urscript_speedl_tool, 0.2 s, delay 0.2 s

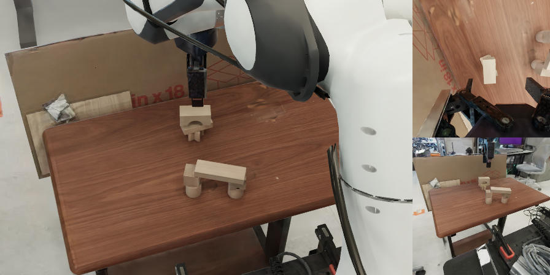R -8 806 839, 2 100 0, -1 0 -100, 88. Camera 944, 1 75 66, 100 -1 0

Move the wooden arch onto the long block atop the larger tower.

speedl(in_tool([-0.007, -0.010, 0.027, -0.01, 0.00, -0.05]), a=5)
rq_move(0)
